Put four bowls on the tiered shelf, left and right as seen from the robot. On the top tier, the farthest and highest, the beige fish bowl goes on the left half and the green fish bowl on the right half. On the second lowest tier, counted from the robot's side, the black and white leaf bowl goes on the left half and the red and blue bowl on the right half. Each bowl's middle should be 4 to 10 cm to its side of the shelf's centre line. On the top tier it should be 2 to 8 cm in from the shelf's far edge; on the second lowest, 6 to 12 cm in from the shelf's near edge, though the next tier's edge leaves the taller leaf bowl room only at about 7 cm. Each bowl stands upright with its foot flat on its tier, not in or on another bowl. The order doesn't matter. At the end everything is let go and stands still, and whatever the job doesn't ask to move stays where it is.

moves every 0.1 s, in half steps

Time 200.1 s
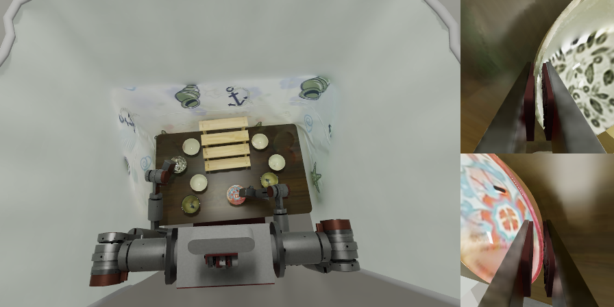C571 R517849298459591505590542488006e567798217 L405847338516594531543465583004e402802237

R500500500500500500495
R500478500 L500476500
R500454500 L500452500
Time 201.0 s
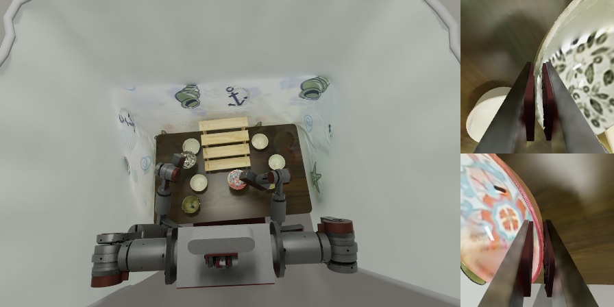C571 R517826314463592509585538464006e559797238 L425824338515594529540467586004e408800250

R496438588494528498495e495486614 L590436512502498502498
R500440588494526496495 L592436512
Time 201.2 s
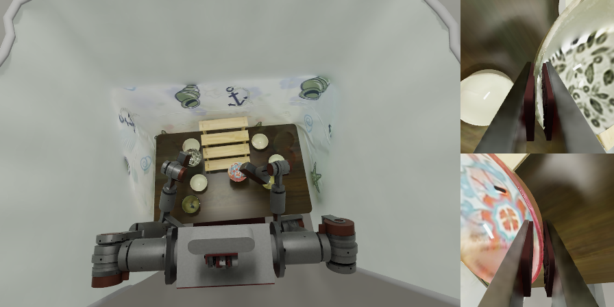C571 R517819325465593510580535451006e558795253 L436815340514594530539467586004e413797257

R496442580496524496495 L588442510502498500498e530476553
R495446574496522496495 L580448510e512478555
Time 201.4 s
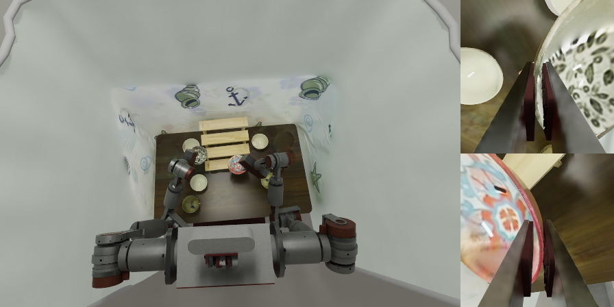C571 R517814331467594512577534445006e556793260 L443810341514594531538466586004e417795261

R496464550496516498495e513484571 L552466506500500500498
R497476530498512500495e530494551 L534478506
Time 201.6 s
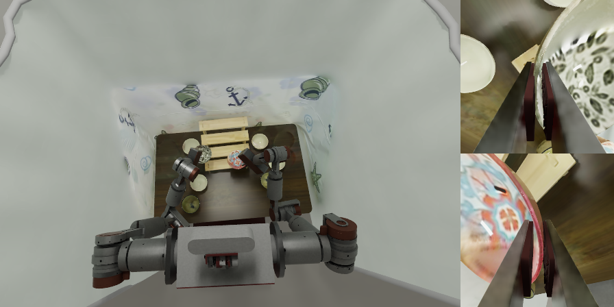C571 R516810338469594512572532438006e556790268 L450806341514594531538466586004e418793265

R503490514 L514490503e485496519
R502496504 L504496502e477500515
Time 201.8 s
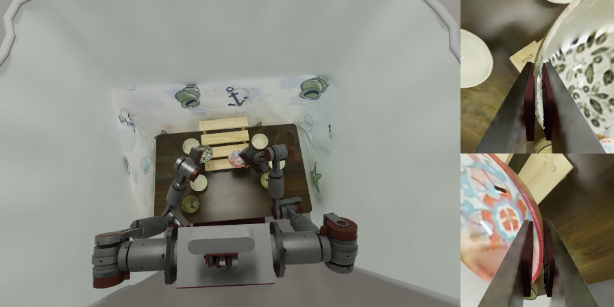C571 R517809339469594512571531437006e558790270 L451806341514594530538467586004e418793267

hold
hold
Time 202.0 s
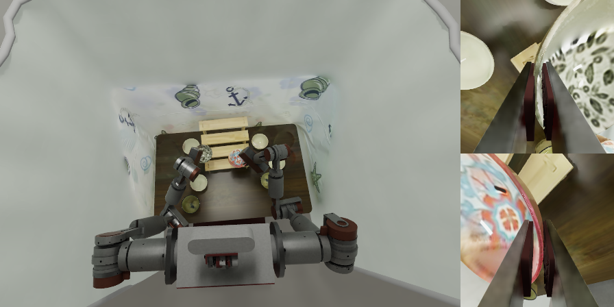C571 R517809339469594512571531437006e558790270 L451806342514594530538467586004e417793267

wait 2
R500506510 L510506500
R501512518 L520512501
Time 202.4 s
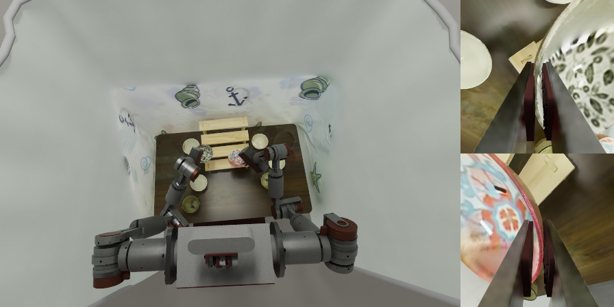C571 R516810340469594512572531437006e558790271 L452806342514594531538466586004e416793268

R501514520 L522514501502500502498e469502513
R501514522e533502524 L522516503e457502520
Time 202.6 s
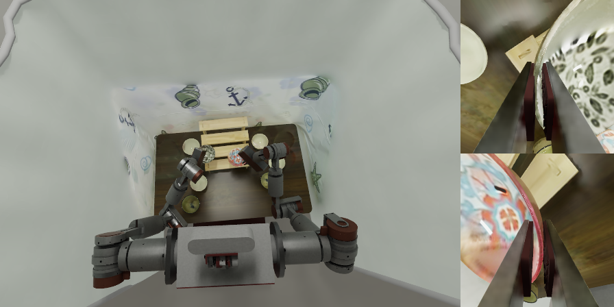C571 R516811341469594512572531438006e558790271 L455807342514594531537466586004e415793268

R501514522498498502495e539502528 L518516503
R505514522 L520514503
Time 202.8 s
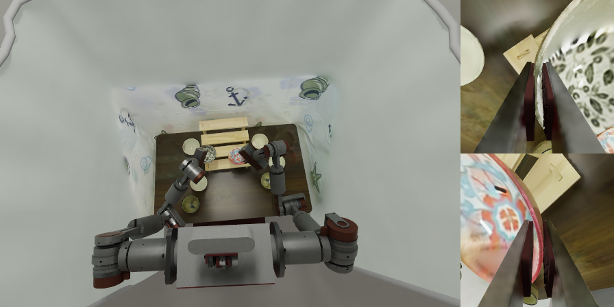C571 R517813344469594511572531438006e563791275 L457809342513594532538466586004e412793270

R503512522 L522514503502500500498e475498515
R501512522 L522514503e467496521
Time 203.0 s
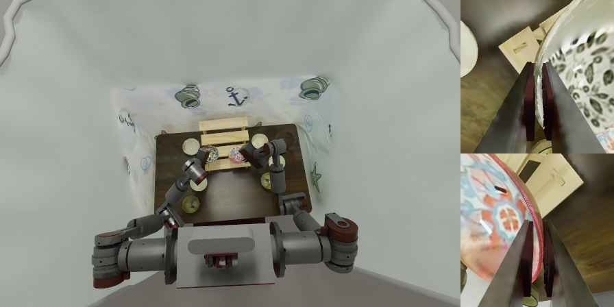C571 R517814346469594511572531438006e564790276 L460811342513594532538465586004e410793271

R501512522e521498521 L518514503502502502498
R501514522498498500495e525498521 L522514503502500502498
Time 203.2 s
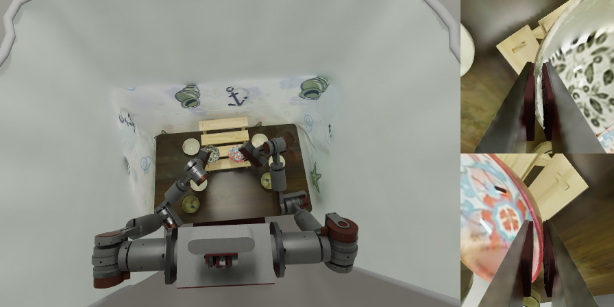C571 R516815348468594511572532438006e565790277 L461812343513594532539465585004e409793272

R501512524 L524514501
R499508524 L522514501502500502498e485496515
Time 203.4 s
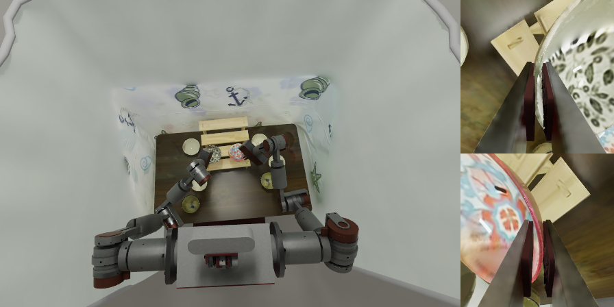C571 R517817350469594510572531438006e566789280 L463813343512594533538465585004e410792272

R499506524500500502495 L520516505e481494519
R499504524 L516516509
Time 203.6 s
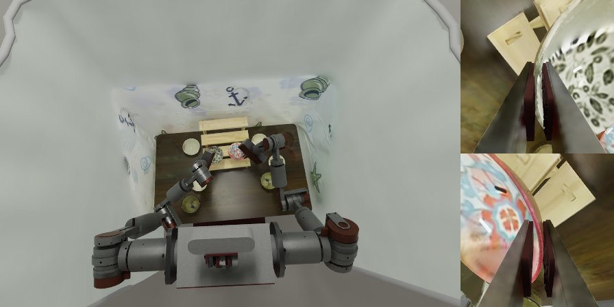C571 R516818353468594510573531438006e567789281 L466816343512594533539465585004e408792274

R499504522504500502495e517498515 L509512512
R497506518506500502495e522504505 L503508516
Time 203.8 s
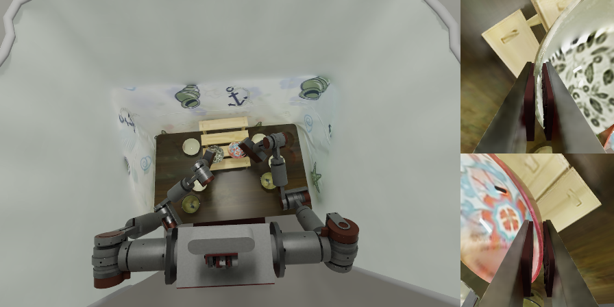C571 R516818355467594511572532439006e568788282 L467817344512594533539465585004e408792274

R500510510512500501495 L499506516
R500512504516500501495 L497506514e481494517
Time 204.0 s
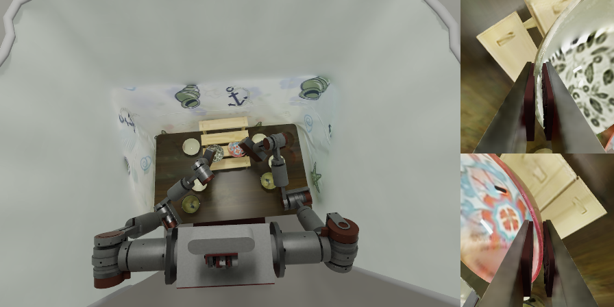C571 R516818357466593516572536441006e570789281 L467818346512593534538464585004e407791275

R500512500514500501495 L500506508e479494515
R502512500512500501495 L498506504
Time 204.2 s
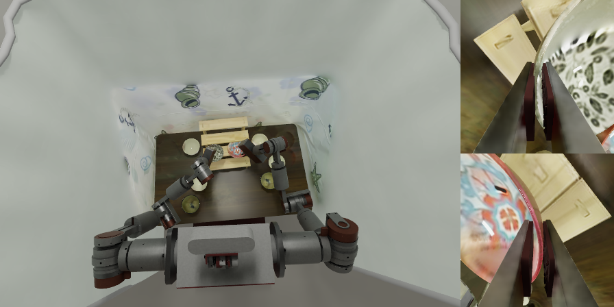C571 R516819357466592521572540443006e571791278 L466818347511593534539465585004e406790276

R502508500506500500521 L500504502502500500524
R502504500502500500521 L500502500502500500524
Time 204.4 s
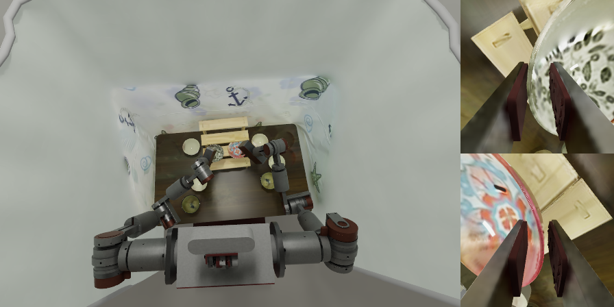C571 R516821357466591522572541443021e571792276 L467818347512593534539464585021e405790277

R500500500500500500511 L500502500500500500511
Re510500502
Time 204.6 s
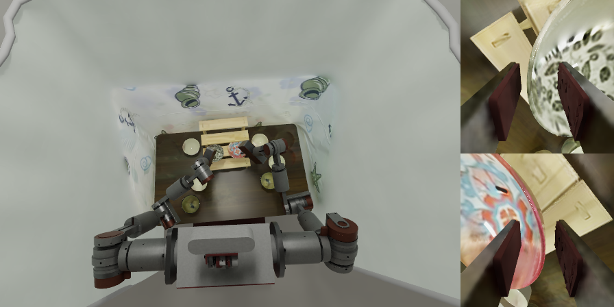C571 R516821357466591522572541443026e572792276 L467818347512593534539464585027e405790276

R504488498500500500512e512500507 L498486496500500500512
R510474494500500500512 L496472490500500500512
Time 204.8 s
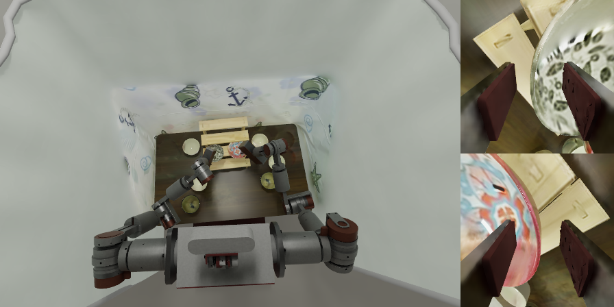C571 R516820356466591522572540444036e572792277 L466817347511593534539464585037e406790277

R517454489500500500508 L495454484500500500508
R523440485500500500505 L493440478
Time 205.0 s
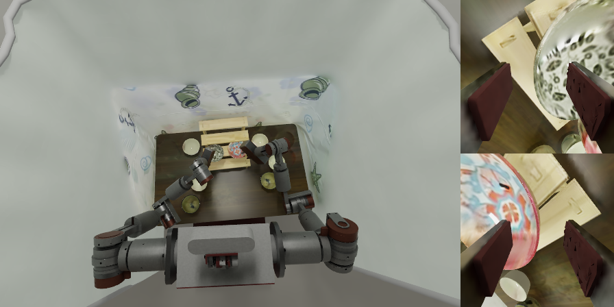C571 R518814355466592522572540444041e573792278 L465812345511593534539464585041e406790277

R535442474 L484442461
R548450464 L476450447e496502498
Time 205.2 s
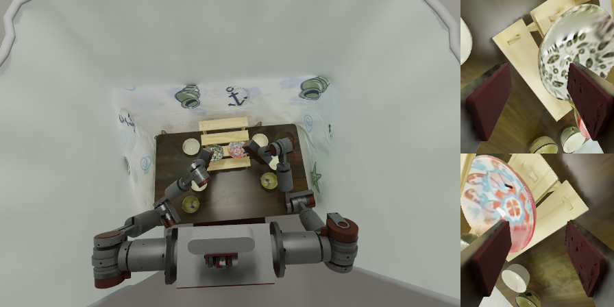C571 R523808352466591522572541444042e574791279 L464805340512593534539464585042e407789278

R531474477 L485474467
R508494494 L494494492
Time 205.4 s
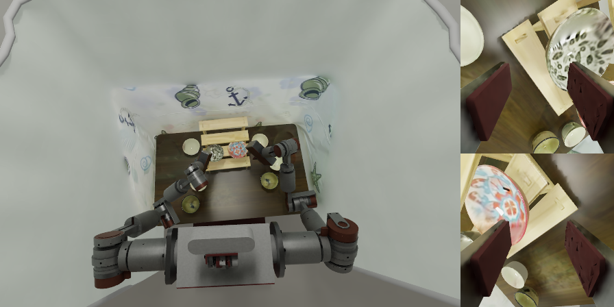C571 R526805351466591523572541444042e576792280 L463803338512593535539463585042e407789278

hold
hold
L497512488496504504500e500502496
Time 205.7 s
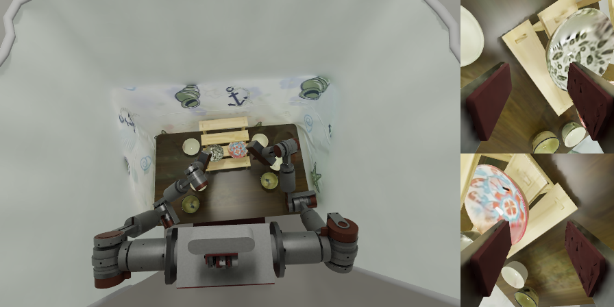C571 R526805351466591523572541444042e576792280 L463803337512593534539464585042e407790278

L490544456487518515500e497512482
L478578415477536527500e494520464
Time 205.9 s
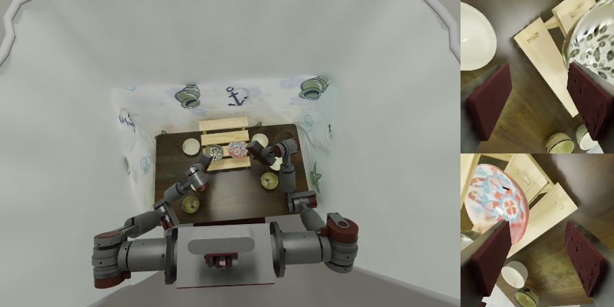C571 R526805351466591523572541444042e576792280 L461809331508596528549472582042e406791275

L465600380468550535500e488528449
L456604360462558538500e487530441
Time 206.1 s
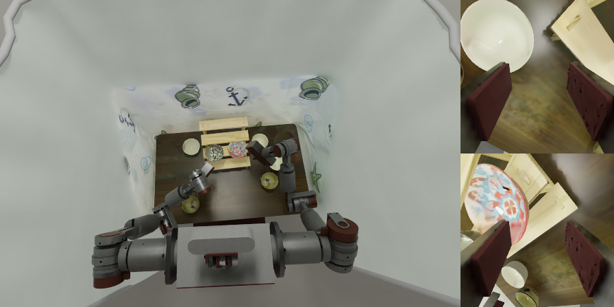C571 R526805350466591523572541444042e576792280 L457820318499599515568490573042e405794270

L451594354458562536500e489528439
L452576364459556528500e489524443
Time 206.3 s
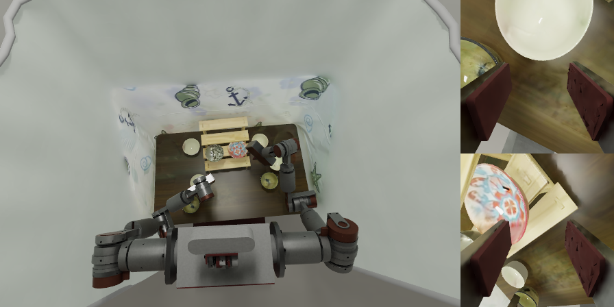C571 R525805350466591523572541444042e576792280 L452829303488599501583509555042e404797264

L459554388465544520500e490518454
L473530431479528513500e493510472
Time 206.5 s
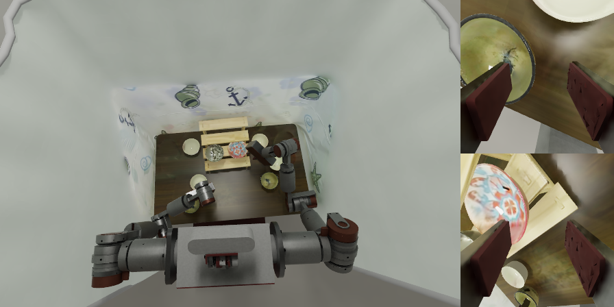C571 R525805350466591523572541444042e576792280 L449834292481598493589520541042e403798260

L489512473492510506500e496504490
L498502494
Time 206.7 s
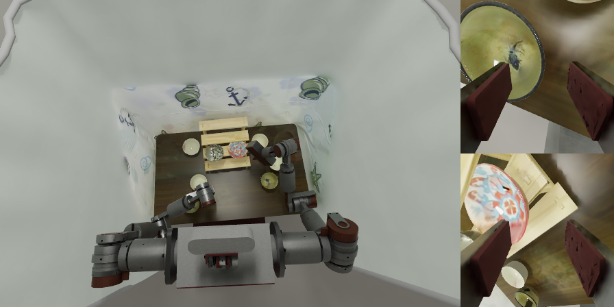C571 R525805350466591523572541444042e576792280 L448835290480597491590522538042e403799259

hold
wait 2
R508508492e501506486
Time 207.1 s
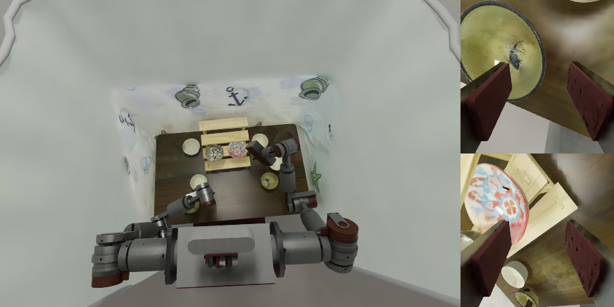C571 R525805350466591523572541444042e576792280 L448835290479597491590522538042e403799259

R531532473e500522452
R565562445498500498500e500536408
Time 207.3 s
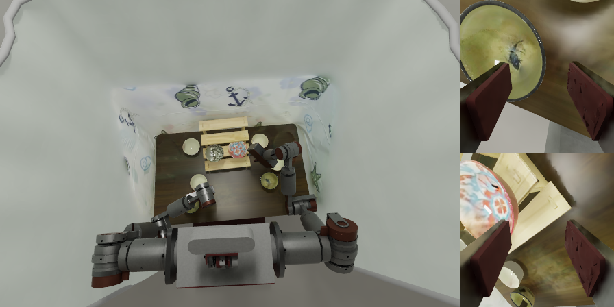C571 R530810347466591522573541445042e576795272 L448835290479597491590522538042e403799259

R598586416494500494500e500540372
R623598393493502488500e501534352
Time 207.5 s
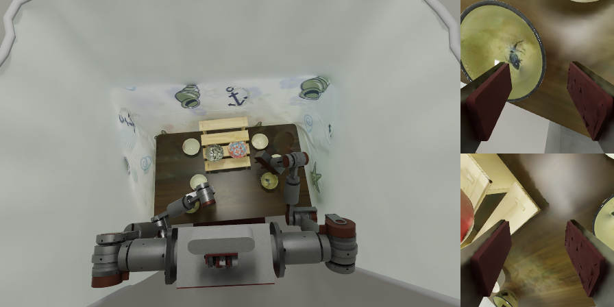C571 R538816341468592521574539445042e576798263 L448835290479597491590522538042e403799259

R636600376491502484500e503524344
R634588368489502481500e503512354
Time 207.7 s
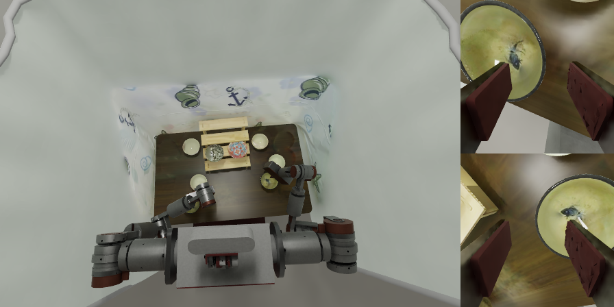C571 R556829325475595518576531443042e577801243 L448835290479597491590522538042e403799259

R613566383487502483500e503502384
R574538423490502490500e501498430
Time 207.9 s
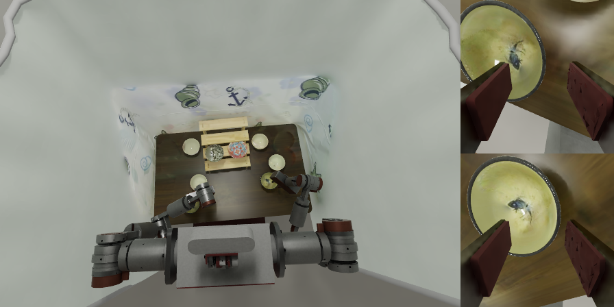C571 R566835313480597513577524441042e577801233 L448835290479597491590522538042e403799259

R529514469e501498470
R504504492
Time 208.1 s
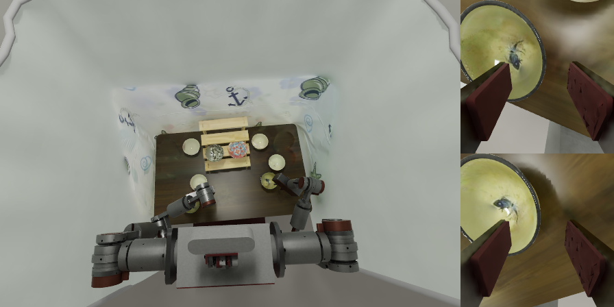C571 R568836311481597513578523441042e577801230 L448835290479597491590522538042e403799259

hold
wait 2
R500510502 L500512502
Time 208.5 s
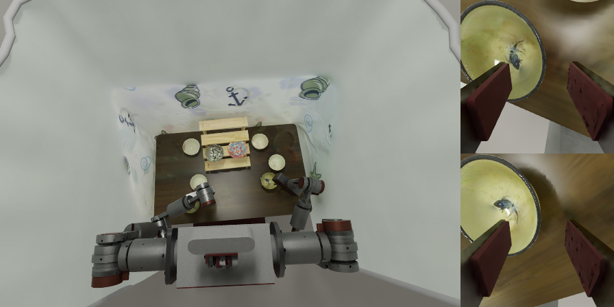C571 R569836312481597514577523441042e577801230 L448835290479597491590523538042e403799259

R498522504 L498522504
R496526504 L496526504
